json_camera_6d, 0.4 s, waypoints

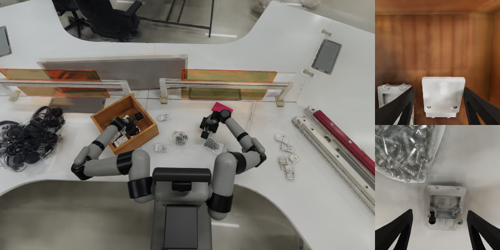R 138 34 1340, -1 48 88, -92 -34 18, 61. L -337 30 1308, 24 28 93, 62 69 -37, 57. Camera 1229, 2 -48 -88
{"right": {"position": [0.138, 0.034, 1.340], "rotation": [-0.385, 0.809, -0.444, -0.923, -0.340, 0.180], "gripper": 0.061}, "left": {"position": [-0.337, 0.030, 1.308], "rotation": [0.747, -0.665, 0.002, 0.619, 0.693, -0.369], "gripper": 0.057}}

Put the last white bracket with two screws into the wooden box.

{"right": {"position": [0.132, 0.045, 1.359], "rotation": [-0.381, 0.808, -0.450, -0.925, -0.342, 0.168], "gripper": 0.062}, "left": {"position": [-0.337, 0.030, 1.308], "rotation": [0.747, -0.665, 0.002, 0.619, 0.693, -0.370], "gripper": 0.058}}
